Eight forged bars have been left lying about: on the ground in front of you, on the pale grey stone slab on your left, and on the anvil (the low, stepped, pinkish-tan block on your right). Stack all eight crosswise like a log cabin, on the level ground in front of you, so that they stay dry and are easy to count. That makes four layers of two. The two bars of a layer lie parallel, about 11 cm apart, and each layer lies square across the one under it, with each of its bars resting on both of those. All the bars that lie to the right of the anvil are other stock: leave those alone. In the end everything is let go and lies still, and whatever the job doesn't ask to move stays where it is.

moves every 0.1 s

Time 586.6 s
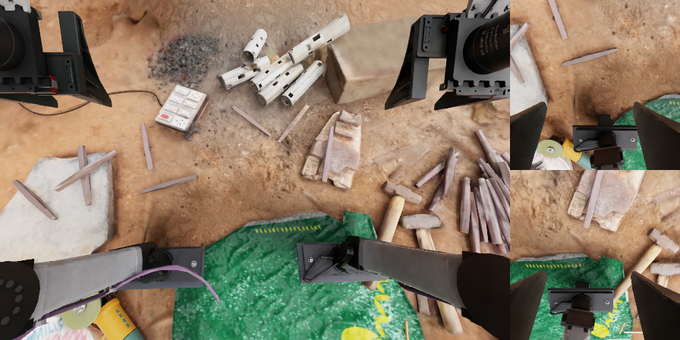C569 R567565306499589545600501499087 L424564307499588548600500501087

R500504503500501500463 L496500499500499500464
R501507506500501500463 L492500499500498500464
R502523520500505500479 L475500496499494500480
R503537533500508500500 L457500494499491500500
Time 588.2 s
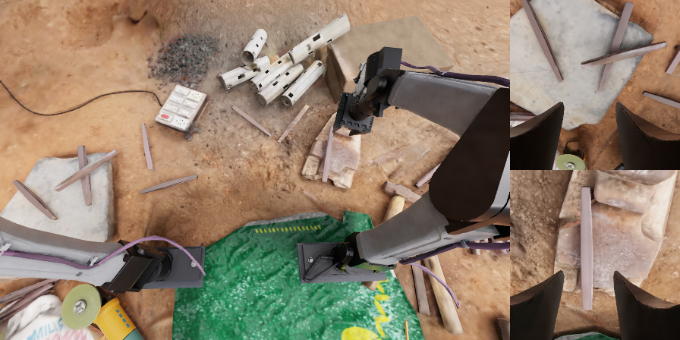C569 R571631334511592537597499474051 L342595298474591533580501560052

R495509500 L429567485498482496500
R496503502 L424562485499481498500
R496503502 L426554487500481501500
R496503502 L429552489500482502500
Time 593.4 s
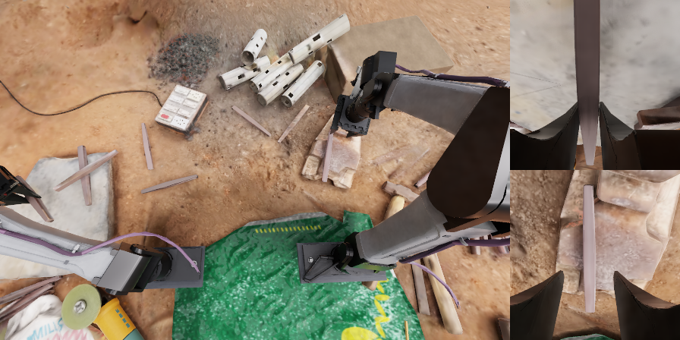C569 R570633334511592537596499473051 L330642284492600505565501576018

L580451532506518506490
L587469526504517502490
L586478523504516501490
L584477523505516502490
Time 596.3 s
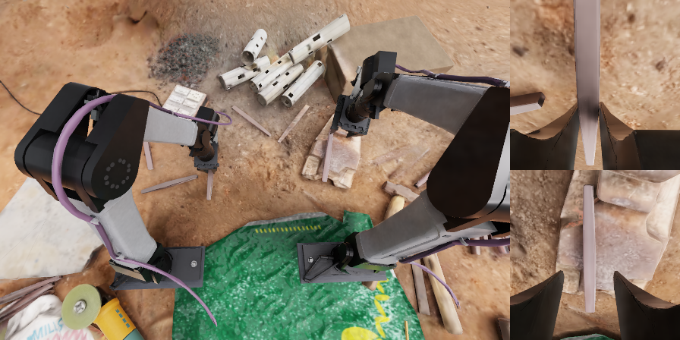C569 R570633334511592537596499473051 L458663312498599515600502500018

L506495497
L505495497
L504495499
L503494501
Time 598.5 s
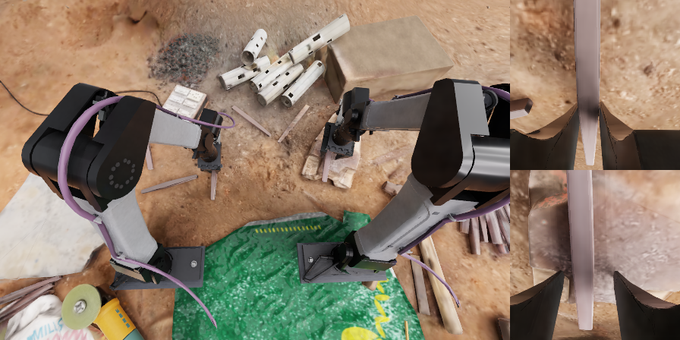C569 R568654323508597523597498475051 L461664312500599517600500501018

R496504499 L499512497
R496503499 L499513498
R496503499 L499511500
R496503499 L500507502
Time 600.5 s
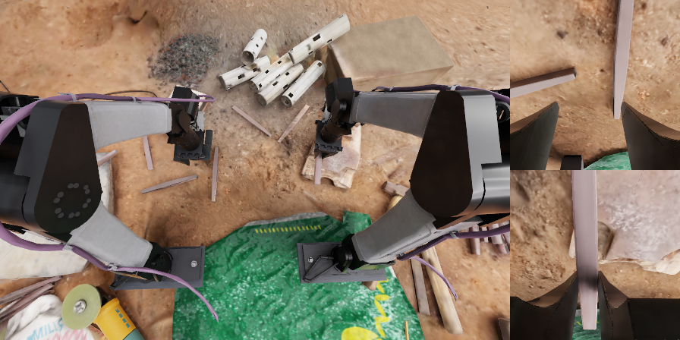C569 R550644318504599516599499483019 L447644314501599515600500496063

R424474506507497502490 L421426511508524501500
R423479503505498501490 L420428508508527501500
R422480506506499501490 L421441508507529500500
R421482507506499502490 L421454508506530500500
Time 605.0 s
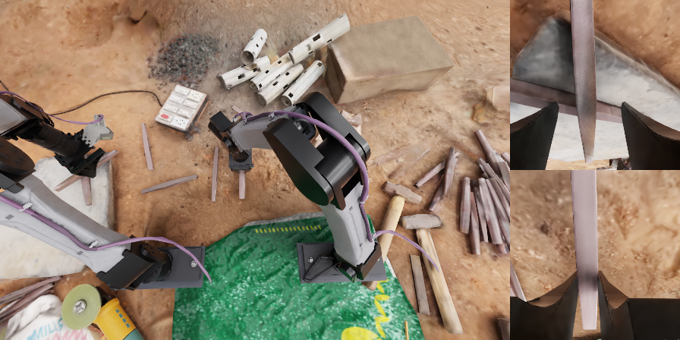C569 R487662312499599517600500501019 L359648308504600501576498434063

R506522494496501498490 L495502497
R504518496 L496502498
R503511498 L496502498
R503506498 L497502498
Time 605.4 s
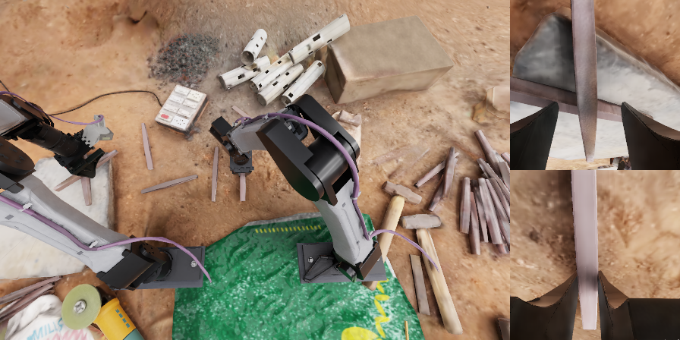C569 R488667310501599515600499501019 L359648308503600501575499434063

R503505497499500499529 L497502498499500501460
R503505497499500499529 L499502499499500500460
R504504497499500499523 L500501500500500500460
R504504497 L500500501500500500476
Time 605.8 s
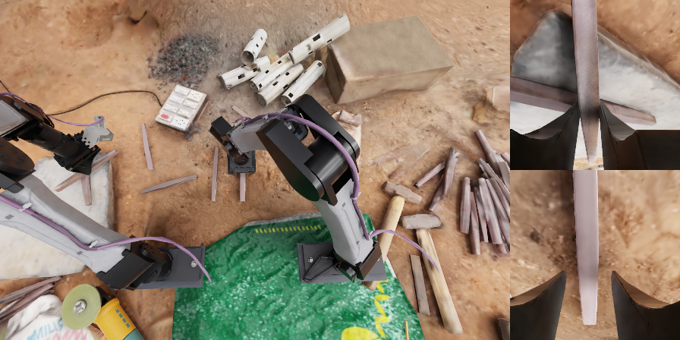C569 R487667310500599515600500501046 L358648308502600501575499434020

R504504497 L500500500500500500482
R503504497 L500500500500499500482
R503504496 L500500500500499500482
R503497497 L499489501
R503490498 L499478502501500501490
R503471502500501500500 L501459504502501502490
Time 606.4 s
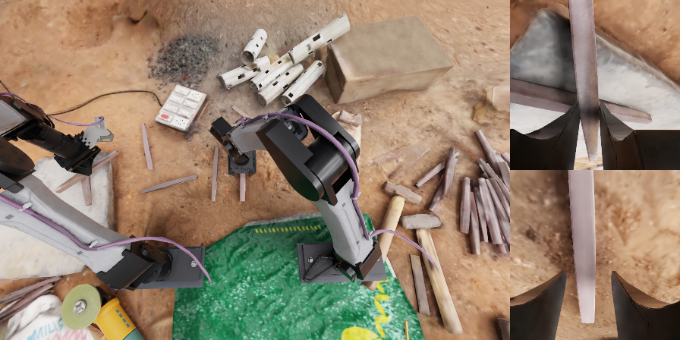C569 R489667309502599513600498501046 L360648306505600497575495434019

R501453509503502502500 L503440508505502504490
R507429531509506505513 L520438512508506506490
R513412552515510507513 L536438517512511508490
R530416568519515505508 L561450514512516506490
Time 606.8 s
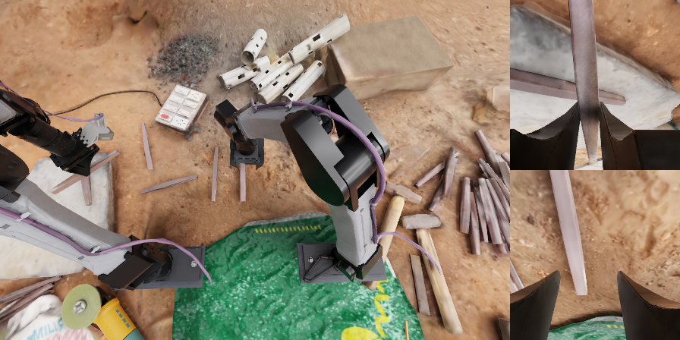C569 R493654312503599513600498496058 L366640303506600496573493432018

R544429573521517502500 L579468510510519502490
R554457570519518498500 L585480507509520499490
R557477567517518495500 L585482506509519499490
R557485567517517494500 L584481507509518499490
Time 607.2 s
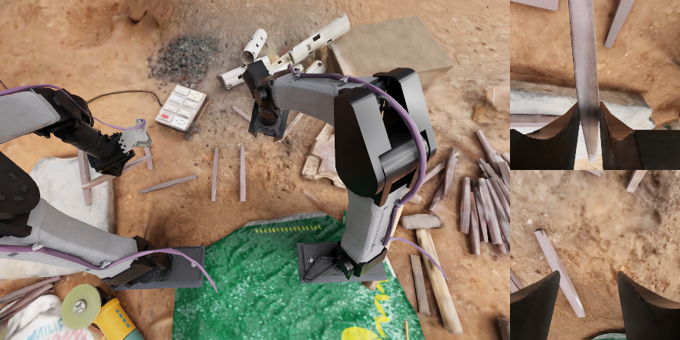C569 R509640335506595529596502474059 L394636302507600497555494417018

R557487567517517493500 L584481507510517498490
R559493565515518491500 L585483506509515497490
R562498562512518490500 L586484504509515496490
R559498560512518489500 L587486503508514496490
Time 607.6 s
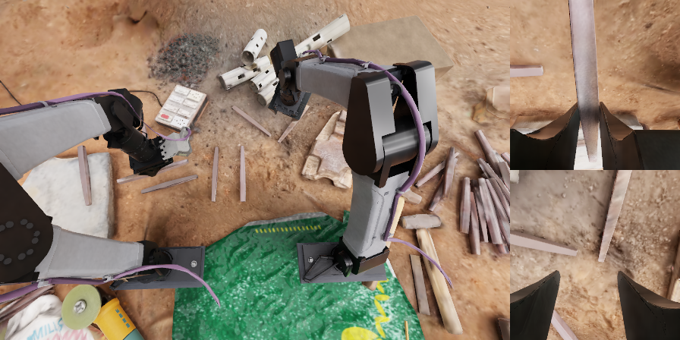C569 R529638358520588543588503453059 L425635300508600498532496405018

R557496558512518489500 L588486502508513495490
R542499545510514491500 L589493500506513494490
R529504533507511494500 L589498498504512493490
R517516511501507496500 L585516496503511493490
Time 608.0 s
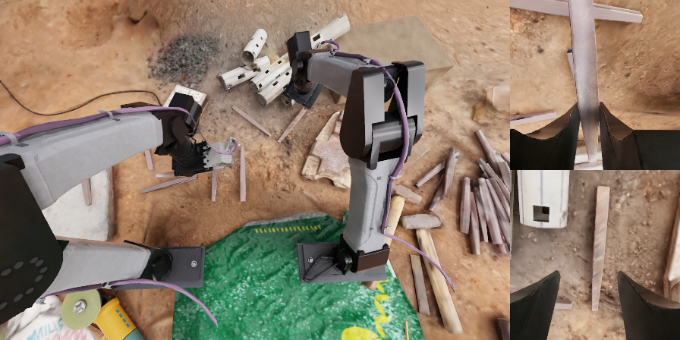C569 R542640371532583546581502441059 L453636300511599501511499401018

R511524496497504497500 L581533494501510494490
R506518493497502497500 L560546492499507495490
R505512493498502497500 L540550489498504497490
R505510493498502497500 L521535493498501497490
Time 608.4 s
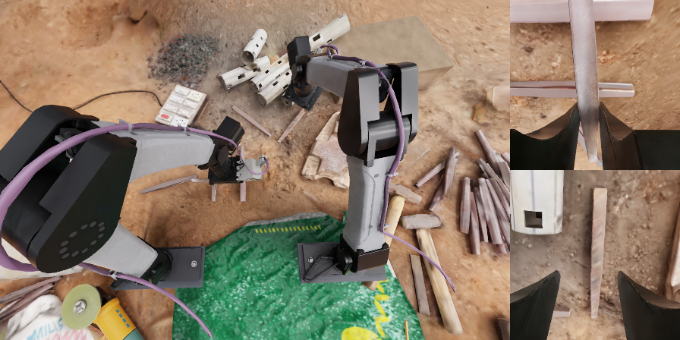C569 R543643372532583546580501440059 L471653298514599499501499400018

R506509493498502497500 L511520496
R506509493498502497500 L510504499501499497490
R506509494498502497500 L511497502502500496490
R504507495498502498500 L511494501502500497490
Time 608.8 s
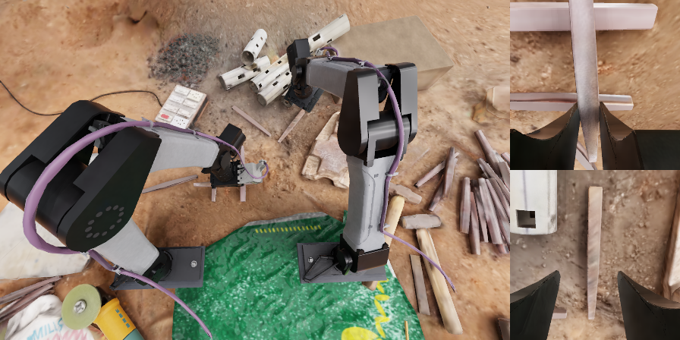C569 R544645371534583544580500440059 L471658297514599498502498400018

R503504497 L511494501502501497490
R502503498 L511494501502501497490
R501501498 L510494502502501497490
R500502498 L508494502502501497490
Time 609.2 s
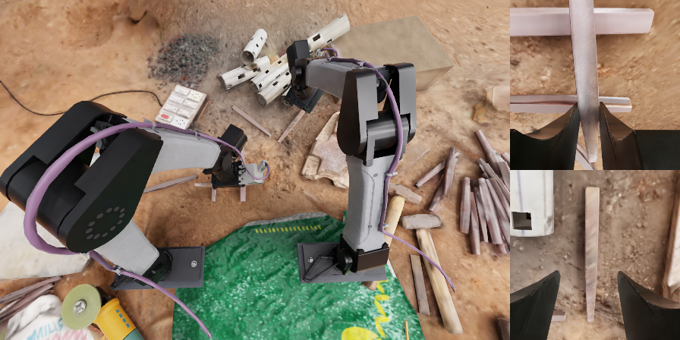C569 R545645370535583544579499439059 L472658297514599498502498400018

R500501498 L507494503501500497490
L506494503
L505495503
L504495504
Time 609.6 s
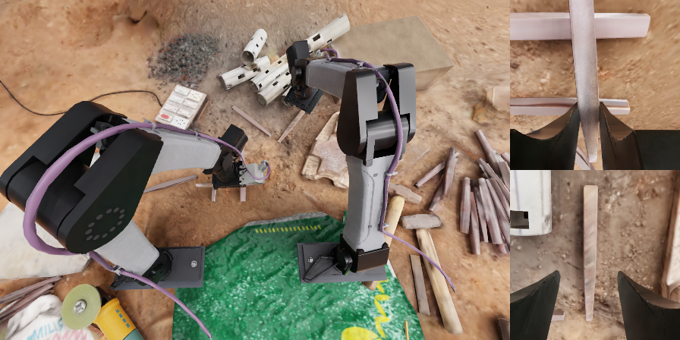C569 R545646370535583543579498439059 L473657296515599498502498400018

L503495504
L502496504
L501498503
L501499502
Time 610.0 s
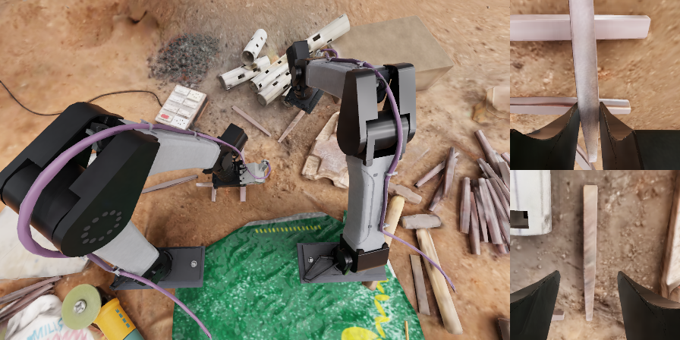C569 R545646370535583543579498439059 L474657297516599499502498400018

L501499502
L501499502
L501499502
L501499502
L501499502
L501499503
L501499502
L501499502
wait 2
L501506501501501500490
L501512501
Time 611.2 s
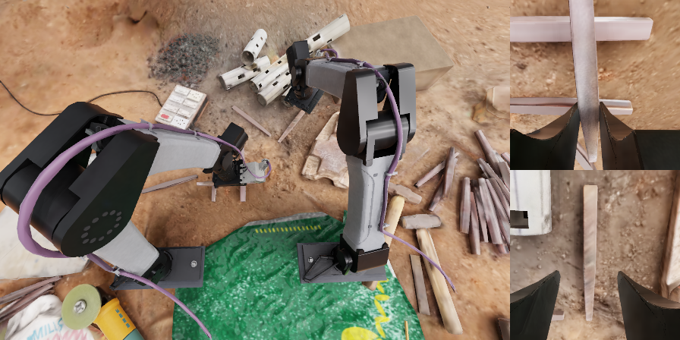C569 R545646370535583543579498439059 L474656298517598500502500400018

L501519500500502500490
L498526495498503501490
L495526490496503502490
L493520487495502503490
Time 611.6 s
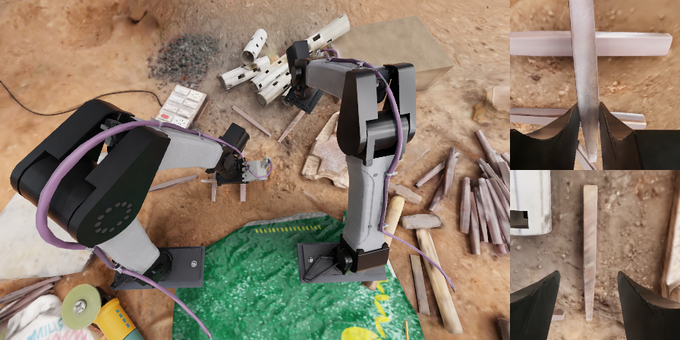C569 R545646370535583543579498439059 L476659301520598504501504400018

L493515486495502503490
L493514486495502503490
L493514486495502503490
L493514487495502503490
L493516488496501502490
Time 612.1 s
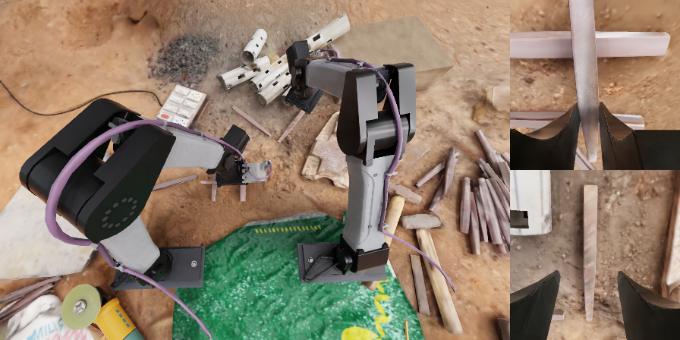C569 R545646370535583543579498439059 L476661300518598502500502400018

L495515490497501501490
L496511492
L496508493
L496507493498500501529
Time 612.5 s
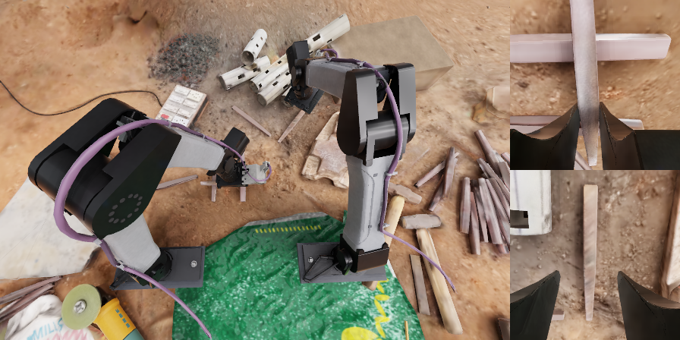C569 R545646370535583543579498439059 L476663300519598501499502400021

L496506493498500501529
L495506492498500502523
L494506491497500502500
L495506492497500502500
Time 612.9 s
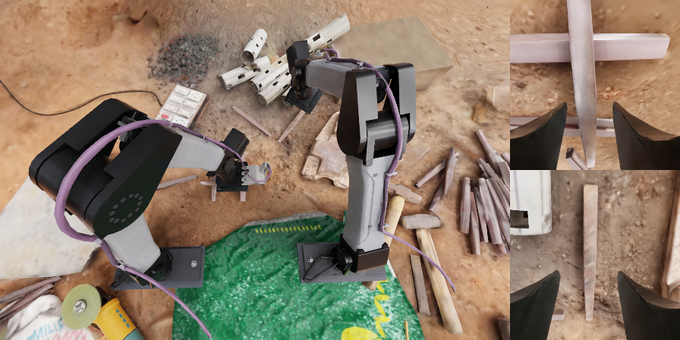C569 R545646370535583543579498439059 L475664299518598501499501400046

L497504495
L498503497
L499494499500500500500
L500486501
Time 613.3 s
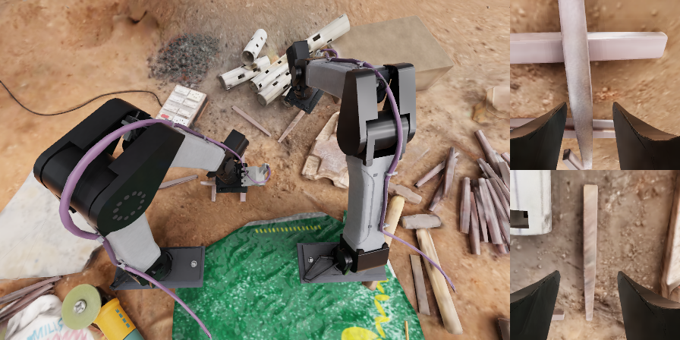C569 R545646370535583543579498439059 L475664298518598500499500400046

L498466505502499498500
L497447513505498496500
L479431520508494492517
L459428525508490489517
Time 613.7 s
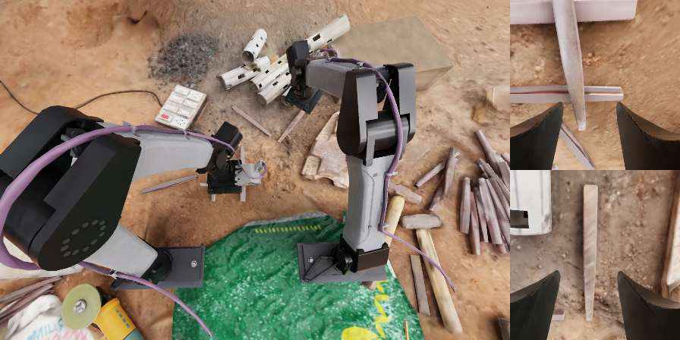C569 R545646370535583543579498439059 L468651295517598496503496400058

L439442527509486487510
L430458526509487486500
L427476524508489487500
L427487523507491487500
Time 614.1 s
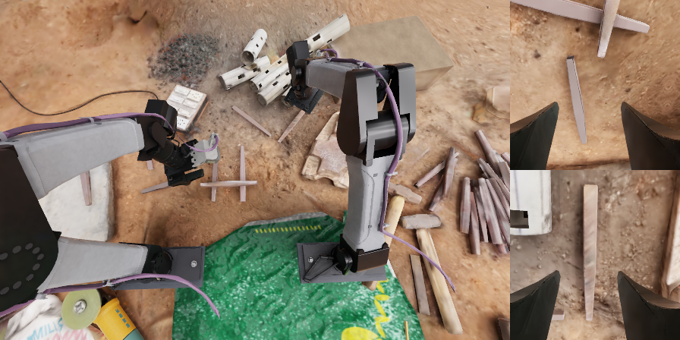C569 R545646370535583543579498439059 L442640301529596504524497403063

L443495525509495491500
L456501528510498495500
L476509514506501498500
L487514504503502500500
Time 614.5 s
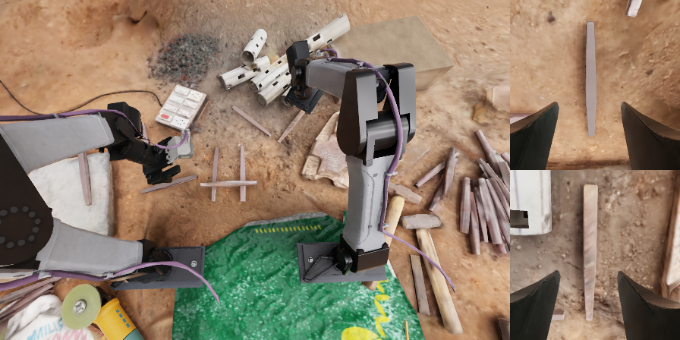C569 R545646370535583543579498439059 L429644304533594509529499404063

L494509501
L497505497
L496501499
L495499501
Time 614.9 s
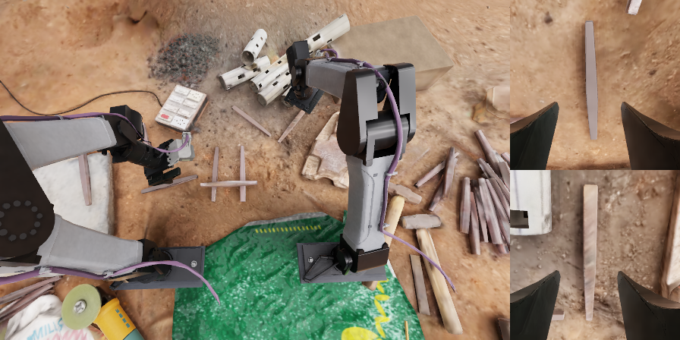C569 R545646370535583543579498439059 L429646303533594508527499404063

L495499501
L496499502
L497499502
L498499501
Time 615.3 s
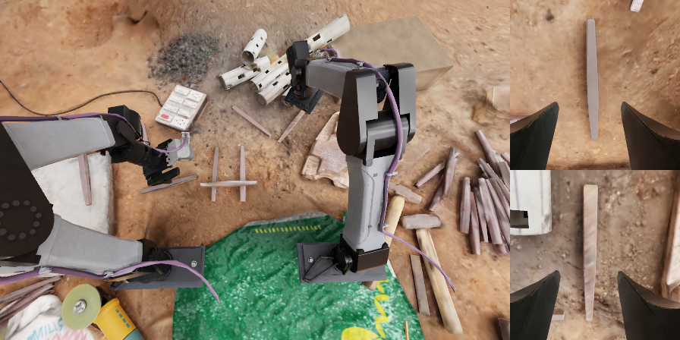C569 R545646370535583543579498439059 L429646304533594509527499404063

L499499501
hold
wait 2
L497507500500499502500
L493515498499499503500
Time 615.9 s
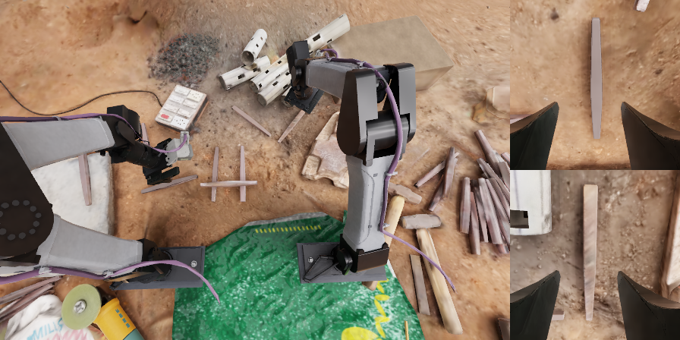C569 R545646370535583543579498439059 L428646305533594511528502404063

L487532492496499507500
L481546487493498510500
L478549484492499512500
L476546483492499512500
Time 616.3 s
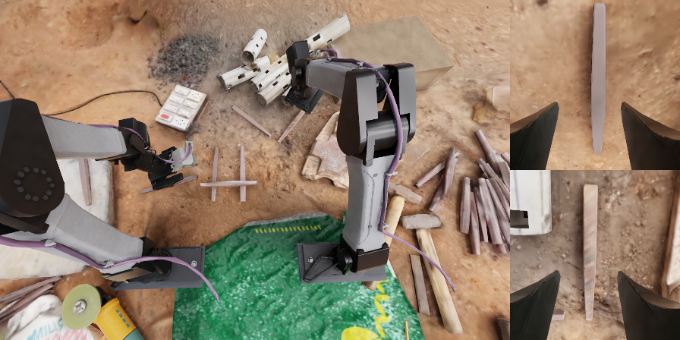C569 R545646370535583543579498439059 L425658304528596510529501404063

L480533486493500511500
L484524488494500509500
L489512492496500507500
L492506494497500505500
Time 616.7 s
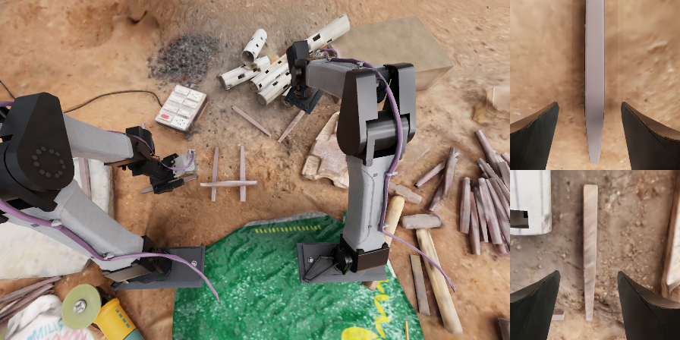C569 R545646370535583543579498439059 L421667302521598506529500404063

L494503494497500504500
L495503495498500504500
L495503495498500503500
L495503494497500503500
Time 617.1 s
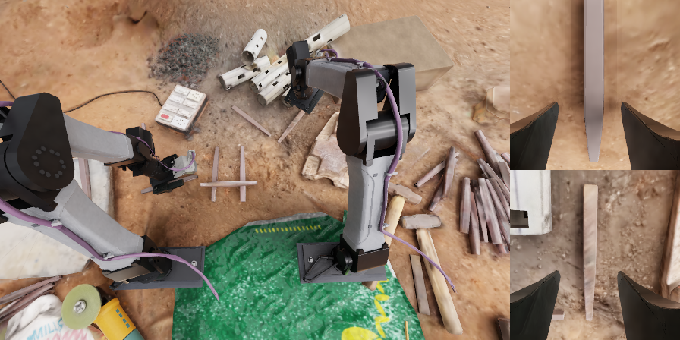C569 R545646370535583543579498439059 L420667302519598506529500404063

L496502495498500502460
L497502497499500502460
L498501499499500501460
L500500499499500500476
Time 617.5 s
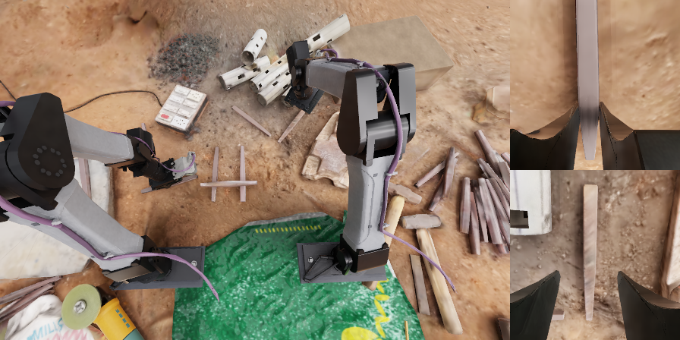C569 R545646370535583543579498439059 L419668300518598504529499404019

L500500501500500500483
L499500502501500500483
L499500502500500500483
L499491502501500500490
L499482504
L502461513503501501490
L504441527508501502490
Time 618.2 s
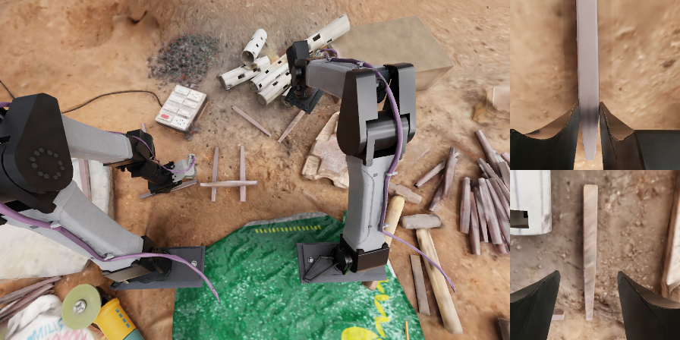C569 R545646370535583543579498439059 L420664295519598496529490405019

L521434549513504503490
L541438561515507503490
L564460556510509500490
L575478548506508499490
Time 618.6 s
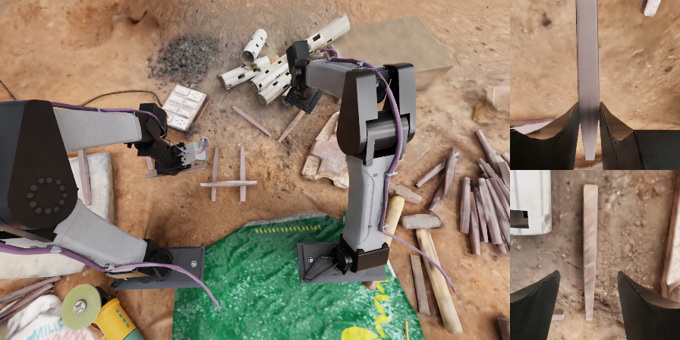C569 R545646370535583543579498439059 L434651308516599501517498401019

L579486547504507498490
L580490546503506498490
L578489544503505498490
L577487545505505498490
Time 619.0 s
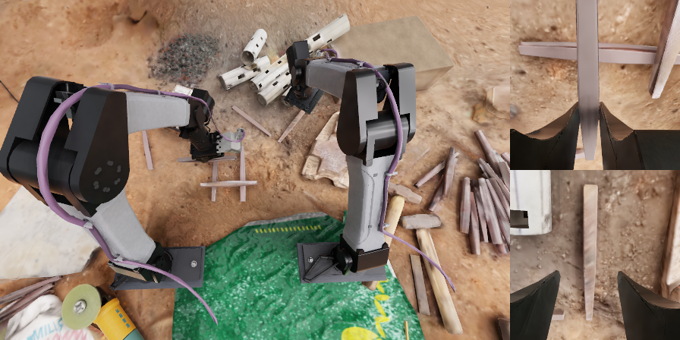C569 R545646370535583543579498439059 L456651318516599498506497400019

L560496536505504498490
L545505527505502498490
L524512514503500499490
L514513509502499499490
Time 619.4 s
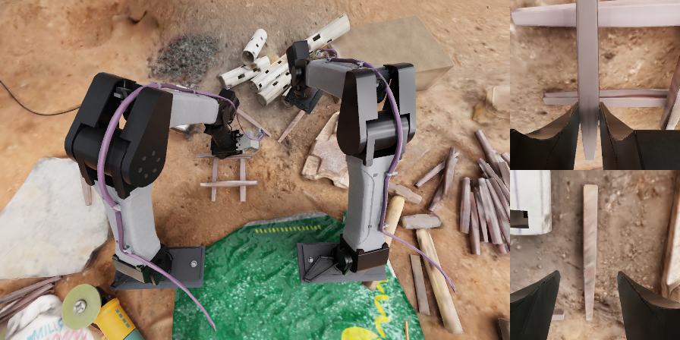C569 R545646370535583543579498439059 L470658324515599496501496400019

L510502510503499499490
L510494510504499498490
L511489511505499498490
L511488511505499497490
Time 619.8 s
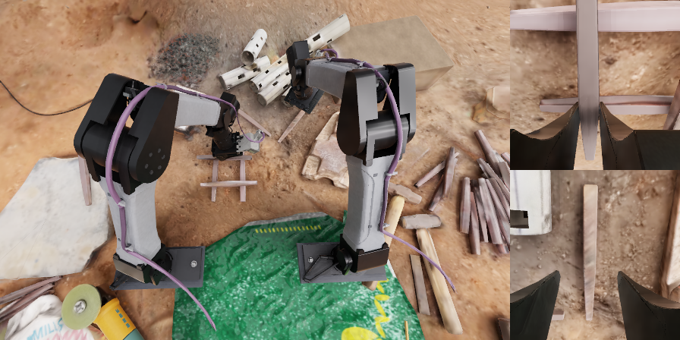C569 R545646370535583543579498439059 L470660324515599496501495400019

L510488510504500498490
L511488510504500498490
L510488510504500498490
L509489509504500498490
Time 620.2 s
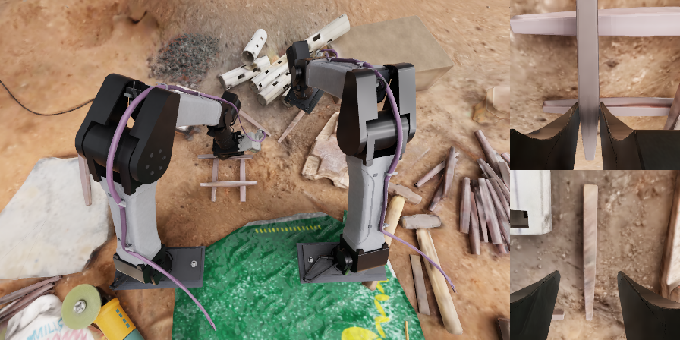C569 R545646370535583543579498439059 L471660325515599497502496400019

L506490507503500498490
L504492506503500498490
L503492506503500498490
L503493505
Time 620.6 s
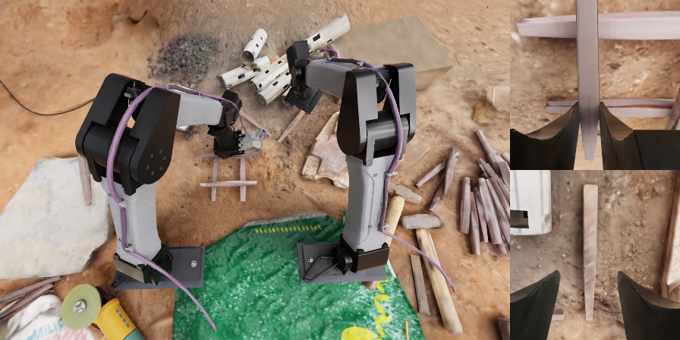C569 R545646370535583543579498439059 L472659325516599498502497400019

L503493504
L502495503
L501497501
hold
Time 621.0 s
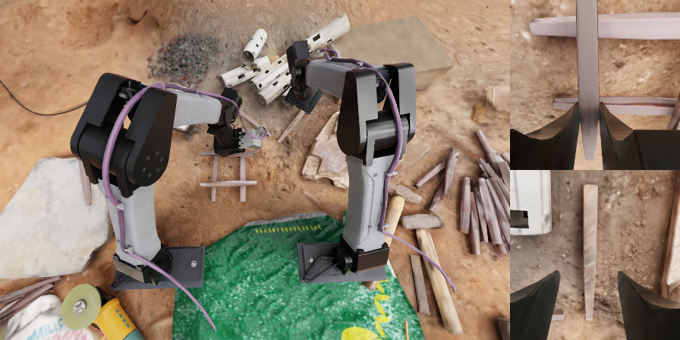C569 R545646370535583543579498439059 L472657326517599500502500400019

hold
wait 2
R500508500500500500495 L502506498499500500490
R499516500500500500495 L503511497
R498535499499500501500 L503516496498500501490
